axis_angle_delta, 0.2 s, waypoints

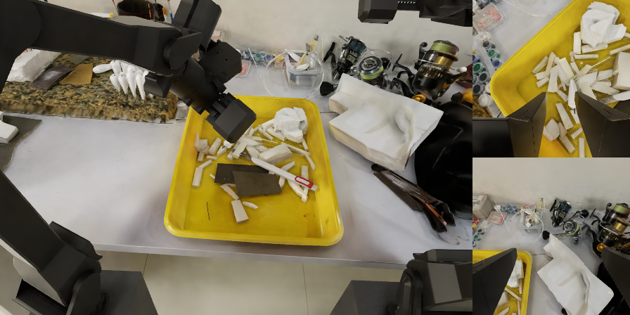R 352 -221 282, 77 2 -63, 2 -100 -1, 86. L 343 54 98, 51 -33 -79, -69 -70 -15, 27. Camera -157 21 498, 69 0 -73, 3 -100 2

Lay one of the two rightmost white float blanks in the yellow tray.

right position: 0.0 0.0 0.0
left position: 0.2 0.0 0.0; rotation: 0.44 0.76 -0.47 0.2; gripper: 2.9
